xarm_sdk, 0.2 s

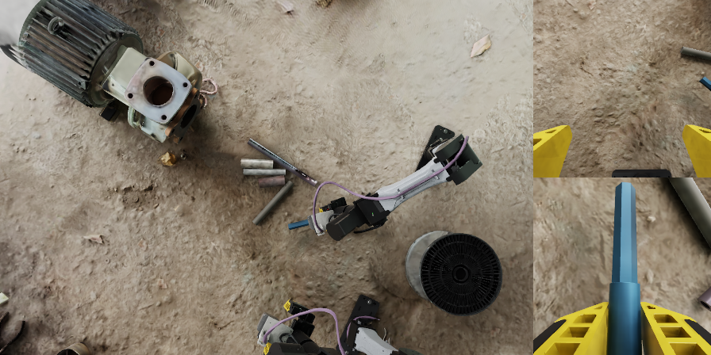R 251 41 73, 37 25 -90, 67 -74 7, 24. L 272 352 311, 47 0 -88, -2 -100 -1, 94. Camera 422 111 1404, 4 -8 -100, -90 -43 0
right.set_servo_cartesian([251.0, 40.9, 73.4, 175.7, -26.1, 44.2])
right.set_gripper_position(214)
left.set_servo_cartesian([271.6, 352.0, 311.1, -179.2, -28.2, -1.8])
left.set_gripper_position(850)

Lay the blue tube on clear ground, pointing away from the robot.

right.set_servo_cartesian([215.0, 62.4, 109.6, 177.8, -36.3, 28.2])
right.set_gripper_position(0)
